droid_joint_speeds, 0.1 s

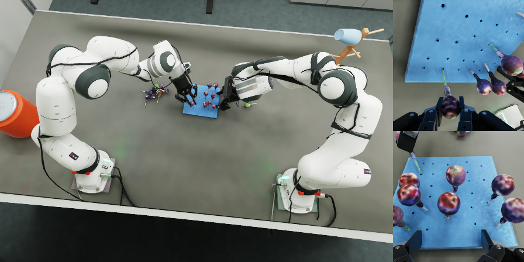R joints -3 41 45 -122 86 174 -141, 429 -85 21, 5 67 -74, 100 -7 1, 84. L joints -29 31 -10 -111 -49 123 -21, 364 49 84, -48 -50 -72, 40 -86 32, 26. Camera -200 -5 1206, 34 2 -94, 9 -100 2

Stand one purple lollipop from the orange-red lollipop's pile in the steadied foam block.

[0.00, 0.00, 0.00, 0.00, 0.00, 0.00, 0.00, 0.05, -0.03, -0.01, 0.03, -0.02, -0.05, 0.01, -0.30, 1.00]
